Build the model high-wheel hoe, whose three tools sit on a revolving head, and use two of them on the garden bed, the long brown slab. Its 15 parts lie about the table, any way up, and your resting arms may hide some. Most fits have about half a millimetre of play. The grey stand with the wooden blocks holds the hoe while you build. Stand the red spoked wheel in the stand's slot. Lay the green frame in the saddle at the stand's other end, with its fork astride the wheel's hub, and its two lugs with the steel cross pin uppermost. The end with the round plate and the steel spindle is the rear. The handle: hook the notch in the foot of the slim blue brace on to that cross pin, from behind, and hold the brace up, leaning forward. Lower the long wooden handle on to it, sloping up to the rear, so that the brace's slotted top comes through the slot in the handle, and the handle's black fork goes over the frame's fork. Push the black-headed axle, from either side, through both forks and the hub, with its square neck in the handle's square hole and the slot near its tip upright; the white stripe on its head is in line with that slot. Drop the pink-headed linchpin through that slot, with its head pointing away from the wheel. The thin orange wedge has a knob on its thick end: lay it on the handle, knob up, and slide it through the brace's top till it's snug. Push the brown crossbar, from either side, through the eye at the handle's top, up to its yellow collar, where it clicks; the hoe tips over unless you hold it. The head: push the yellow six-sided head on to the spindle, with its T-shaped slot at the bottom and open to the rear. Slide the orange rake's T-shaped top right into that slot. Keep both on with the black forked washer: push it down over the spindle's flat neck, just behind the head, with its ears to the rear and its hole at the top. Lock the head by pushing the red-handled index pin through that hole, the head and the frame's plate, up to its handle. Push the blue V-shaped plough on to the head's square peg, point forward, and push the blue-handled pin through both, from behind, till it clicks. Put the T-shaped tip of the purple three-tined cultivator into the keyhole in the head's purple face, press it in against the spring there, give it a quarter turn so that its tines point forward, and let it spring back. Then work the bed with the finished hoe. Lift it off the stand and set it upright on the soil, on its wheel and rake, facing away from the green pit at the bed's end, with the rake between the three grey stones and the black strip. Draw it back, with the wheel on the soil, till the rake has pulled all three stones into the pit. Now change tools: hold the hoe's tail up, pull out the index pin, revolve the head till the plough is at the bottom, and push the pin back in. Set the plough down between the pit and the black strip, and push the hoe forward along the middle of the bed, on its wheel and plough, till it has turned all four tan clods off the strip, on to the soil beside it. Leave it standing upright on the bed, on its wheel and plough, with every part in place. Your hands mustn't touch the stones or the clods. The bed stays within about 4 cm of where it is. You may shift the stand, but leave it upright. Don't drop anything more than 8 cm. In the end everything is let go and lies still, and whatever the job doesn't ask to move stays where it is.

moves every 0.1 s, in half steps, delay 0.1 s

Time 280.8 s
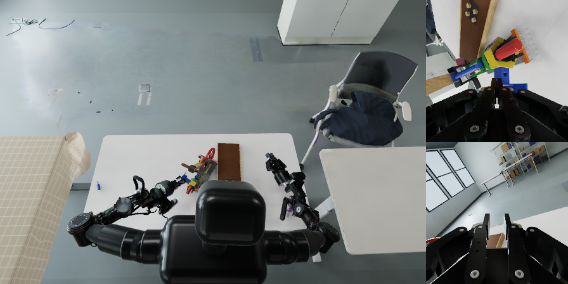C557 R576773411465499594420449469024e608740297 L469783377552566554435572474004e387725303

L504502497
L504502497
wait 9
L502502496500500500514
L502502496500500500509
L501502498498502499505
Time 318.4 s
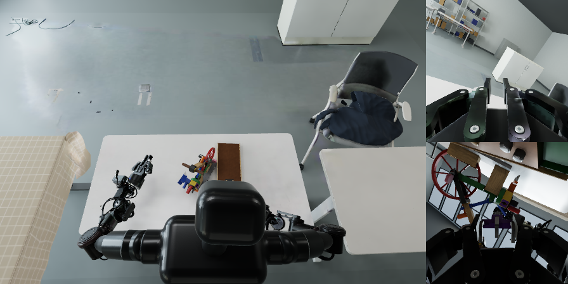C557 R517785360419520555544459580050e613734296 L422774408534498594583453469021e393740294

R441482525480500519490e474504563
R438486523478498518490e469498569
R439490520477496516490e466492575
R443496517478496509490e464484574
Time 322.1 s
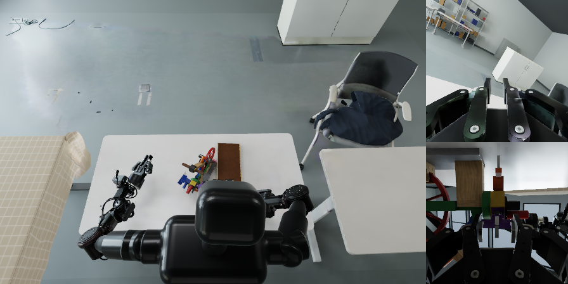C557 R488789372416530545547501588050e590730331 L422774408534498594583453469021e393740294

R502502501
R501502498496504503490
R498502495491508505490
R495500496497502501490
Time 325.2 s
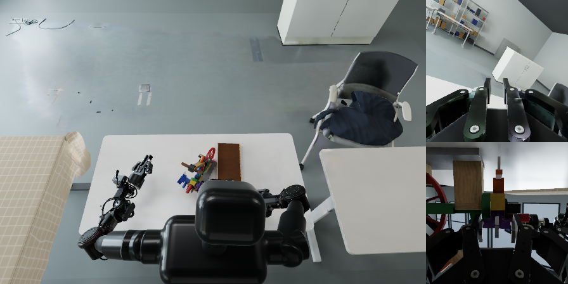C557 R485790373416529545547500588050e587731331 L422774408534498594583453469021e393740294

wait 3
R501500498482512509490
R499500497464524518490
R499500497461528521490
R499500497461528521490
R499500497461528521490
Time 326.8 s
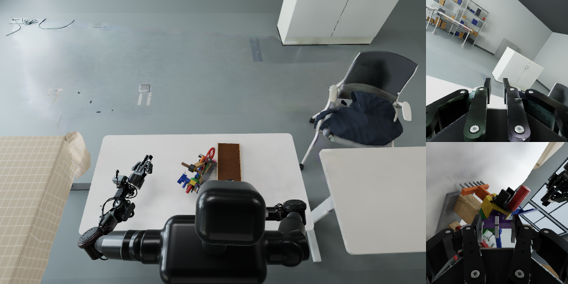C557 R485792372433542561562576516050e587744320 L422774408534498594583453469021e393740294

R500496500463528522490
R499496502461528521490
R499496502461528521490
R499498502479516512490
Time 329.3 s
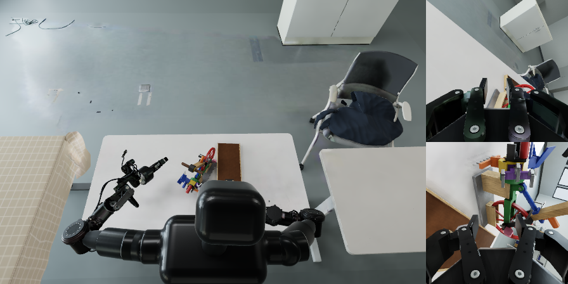C557 R510789373447552567546584471058e602740310 L446773400553543573562421502031e386725298

R615510533504512491500 L579470485446516474500
R616506532505512489500 L581472484446516474500
R617498525507510490500 L579476483443516475500
R620492523507508490500 L581474484443516475500
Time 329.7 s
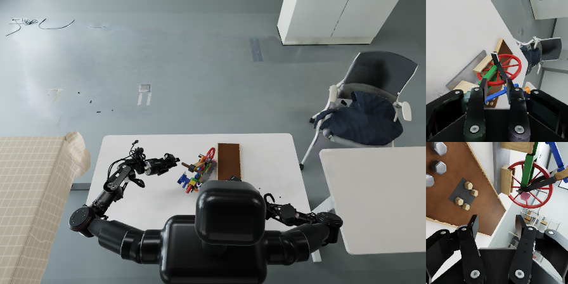C557 R534790380456552573549582471058e612731303 L463768394570557544547418532031e389722312

R618488517506508487500 L572476488451514478500e536442586
R616480516506508487500e532450453 L562482490456512481500
R612472512506504487500e528446451 L540488495468508489500
R612466507507504486500 L529492496478508494500
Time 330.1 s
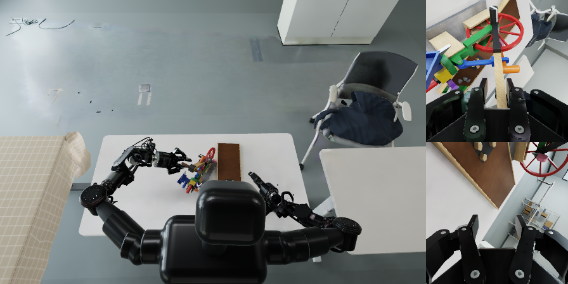C557 R558786384464552577555579472058e620719295 L478764389583554515537427558031e397714327

R589466503506502487500 L514496498490504497500
R570468503504500491500
R550474502505500494500 Le507476508
R541478502505500494500 Le508470511
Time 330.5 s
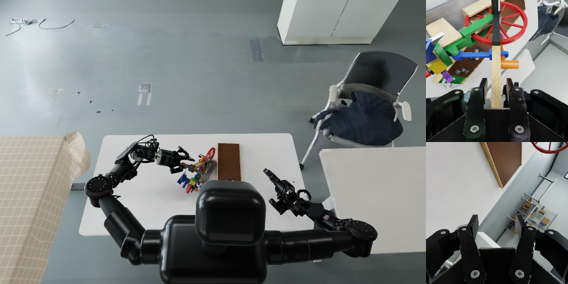C557 R576779385468551580560576475058e624708289 L481763388585552509536430562031e400708332

R521492499
R507498499
hold
hold
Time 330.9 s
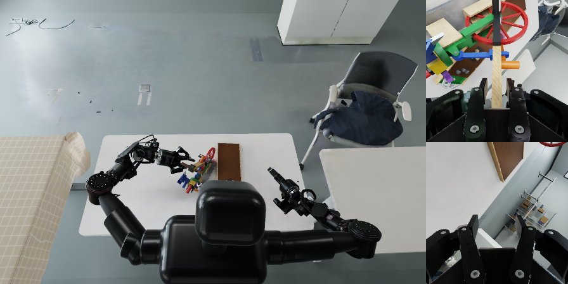C557 R579777385469551580562575477058e624705288 L481763388584553509537430562031e402705333

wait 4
L513508502
L521516503
L523520502
L513514502e516490512
L511512501e514484511
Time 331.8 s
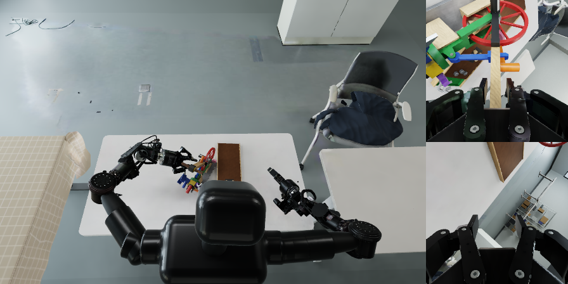C557 R579777385469551580562575477058e624705288 L484765389585553510536430562031e403705335

L513510502
L515508501
L513510502
L511512501
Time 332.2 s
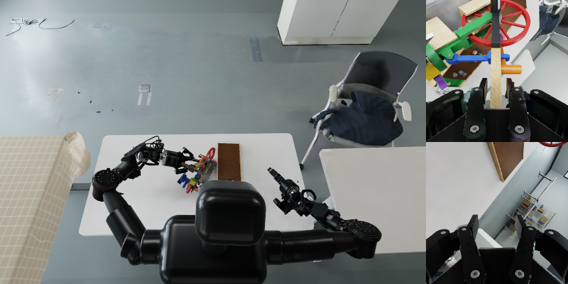C557 R579777385469551580562575477058e624705288 L486767389585553510536430561031e405704337

L511512501
L508510502e512492508
L504506500e508490506
hold
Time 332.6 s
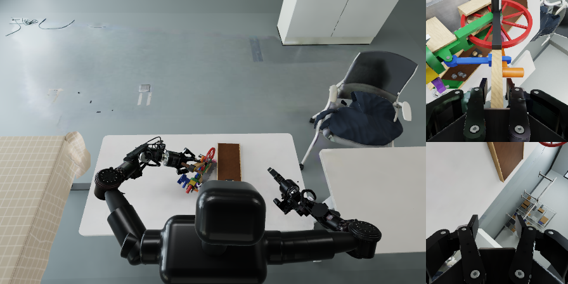C557 R579777385469551580562575477058e624705288 L488768390584553510536430562031e407704338

hold
hold
L503502499500500500468
L503502499500500500468
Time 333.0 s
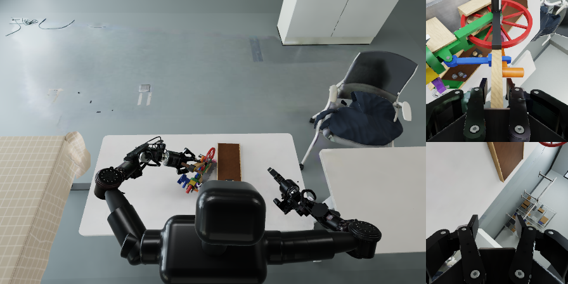C557 R579777385469551580562575477058e624705288 L488768390584553510537430562025e407704338

L500502500500500500482
L500502500500500500484
L500502500500500500484
L500502500500500500484
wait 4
L500484500
L500466500
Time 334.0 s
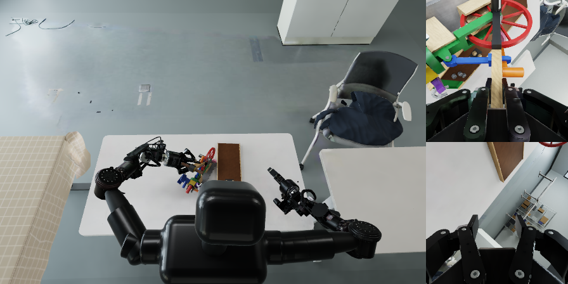C557 R579777385469551580562575477058e624705288 L488768389584553510537430562017e407703338

L499442502
L501428503
L522426504498492495490
L543428503497484492490e499450493
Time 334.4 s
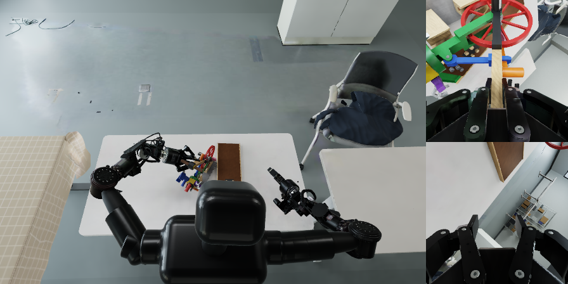C557 R579777385469551580562575477058e624705288 L488759389584554510536432563017e406698336

L560440496497482492490e504452495
L563452497496480494490
L544468497496486494490
L551476496499486497490
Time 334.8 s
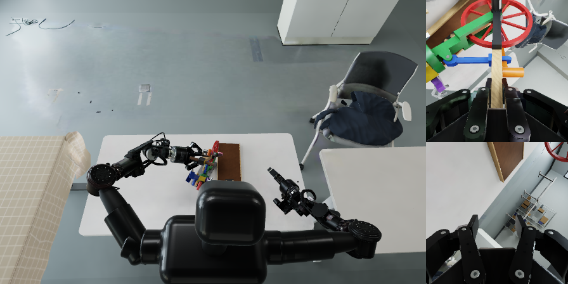C557 R579777385469551580562575477058e624705288 L499750389583551520525433570017e407690336

L565480498499480497490
L558476490500490496490
L555492491501488498490
L564502500502480501490
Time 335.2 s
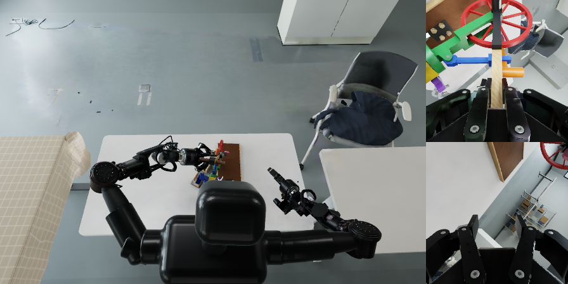C557 R579777385469551580562575477058e624705288 L509749389580552530515434574017e410689338

L554498489503490499490
L552506489504492500490
L554518499505486503490
L550512489504494502490
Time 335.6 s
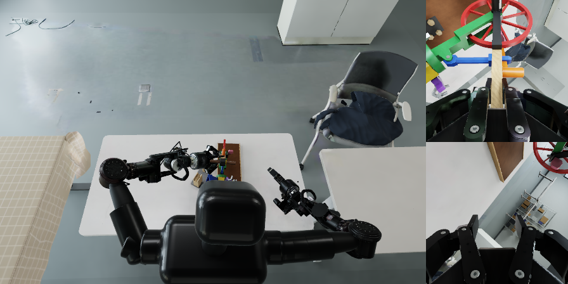C557 R579777385469551580562575477058e624705288 L519752390575553540508433574017e417690342

L540512491504496500490e528526516
L536514500504492500490e526530515
L533514496503494499490
L524512496
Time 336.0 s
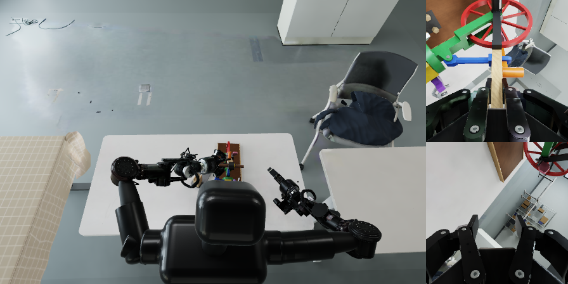C557 R579777385469551580562575477058e624705288 L526757388571554545506431572017e423695345

L513512500
L508510502503498499490
L507506503
L505504503
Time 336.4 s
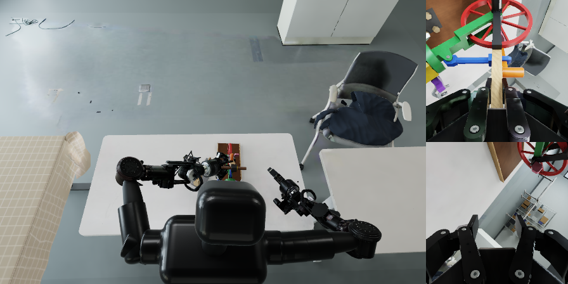C557 R579777385469551580562575477058e624705288 L529761388571553547505431572017e426698347

L504506502
L504506502
L504506502
hold
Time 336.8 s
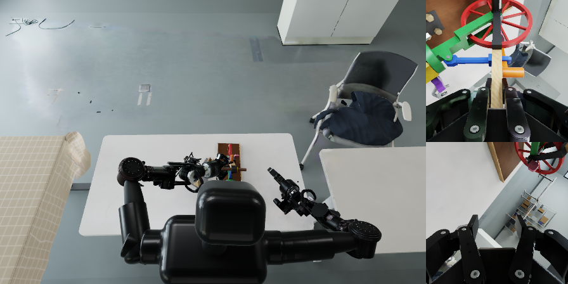C557 R579777385469551580562575477058e624705288 L529764388570554547505431572017e427699347

L504494502
L504490502
L504490502
L504490502
L504490502
L504490502
L503492504
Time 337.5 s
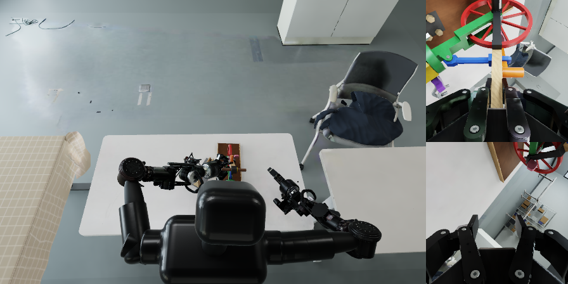C557 R579777385469551580562575477058e624705288 L529764388570553547505431572017e427700347

L501494503
L501496503
L501498503
L499498502
L499498502
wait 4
L499504506498500499490
L498508508495500497490
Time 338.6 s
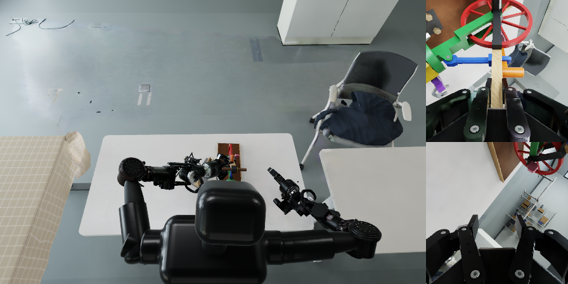C557 R579777385469551580562575477058e624705288 L529763388571553547504430572017e427700347

L497510505
L499512502
L500514500
L500516496
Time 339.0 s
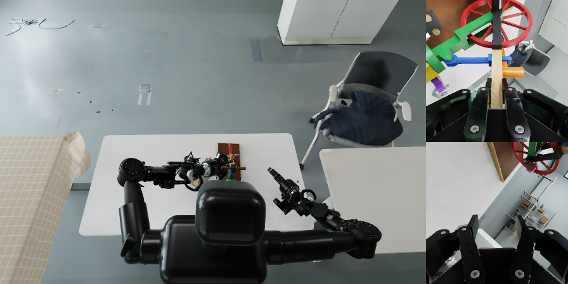C557 R579777385469551580562575477058e624705288 L529765390571553546503432573017e427701347

L502516496
L501510498
L501506498
L500506496
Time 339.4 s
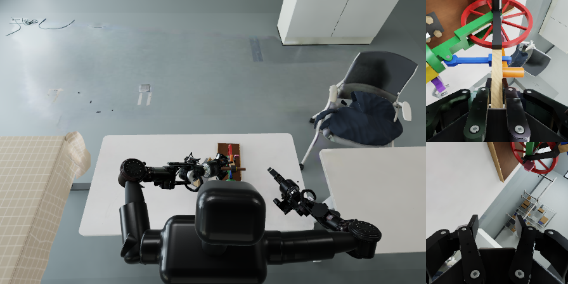C557 R579777385469551580562575477058e624705288 L529766390572552546503432573017e427702347

L500506496
L500506496
L500506496
L500506496
L502504496
L501504498
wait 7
L498502490497500501490
L498504481496502500490
L499502475
L496502471
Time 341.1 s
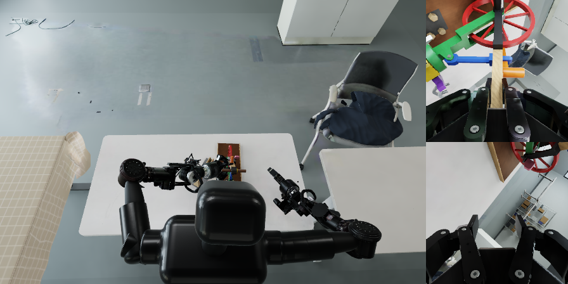C557 R579777385469551580562575477058e624705288 L529767387572553545504432574017e427702347

L497502470
L496502471
L497502470
L495502469
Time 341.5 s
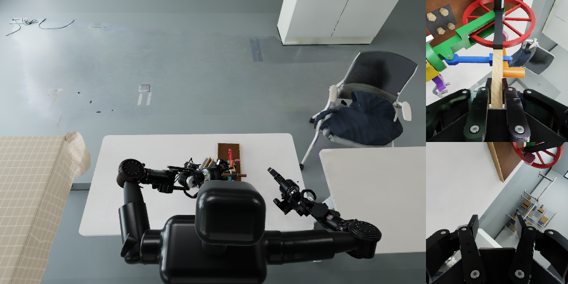C557 R579777385469551580562575477058e624705288 L529767381572553544504433574017e426702347

L496502471
L496502476
L496502480e492512498
L497502483e494510499
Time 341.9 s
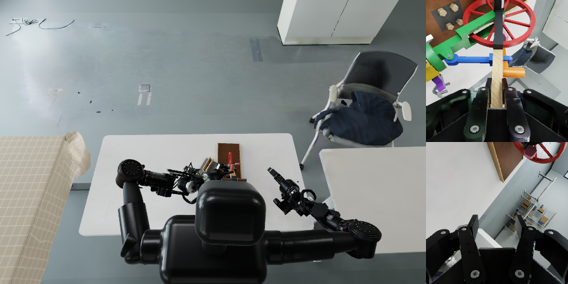C557 R579777385469551580562575477058e624705288 L529767376572553544504433574017e425702346

L496502485
L497502488
L496504489
L497502488
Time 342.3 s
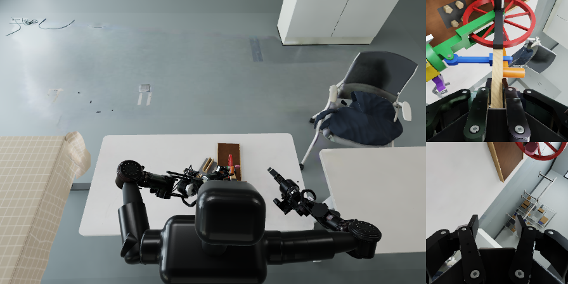C557 R579777385469551580562575477058e624705288 L529767373572553544504433574017e424704346

L496502489
L496502494
L496502498
L497502501
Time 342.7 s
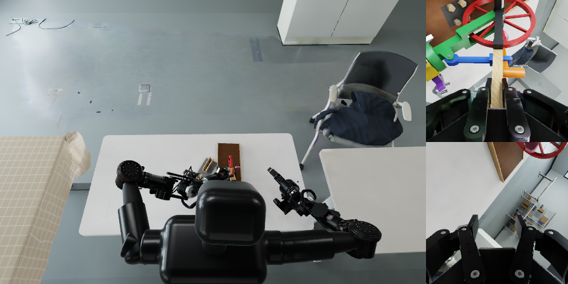C557 R579777385469551580562575477058e624705288 L529767371572553544504433574017e424704346

L497502501
L497502501
L497502501
L497502501
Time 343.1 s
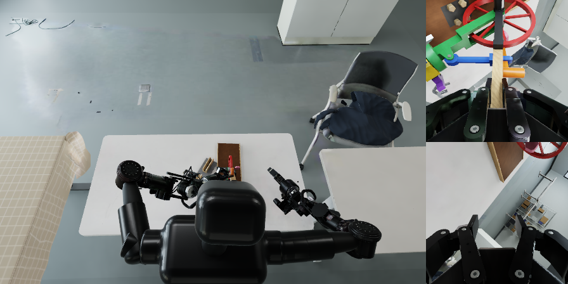C557 R579777385469551580562575477058e624705288 L529767371572553544504433574017e424704346

L497502501
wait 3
L498494513489500499490
L499484524478502500490
L500480547478502500490
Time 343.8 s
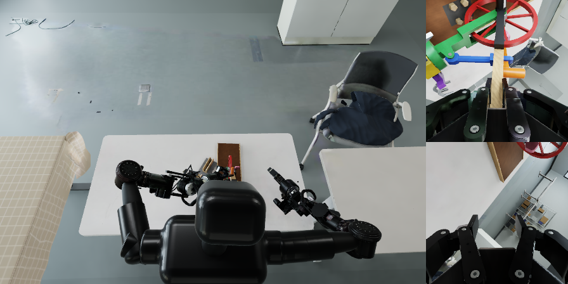C557 R579777385469551580562575477058e624705288 L529766373573556541504437578017e424703346

L500482560480500499490
L500486569487498500490
L504490571490500502490
L505494573
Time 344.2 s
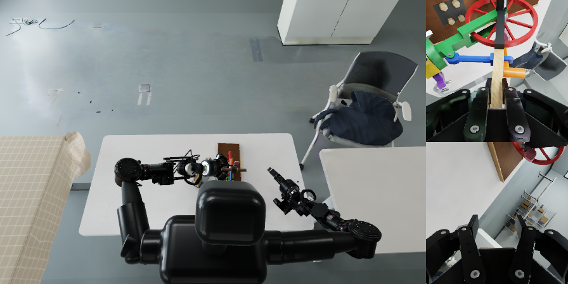C557 R579777385469551580562575477058e624705288 L529763385573561532505449586017e425699346

L504498575
L503500568e528520507
L503500559e528522507
L505500536
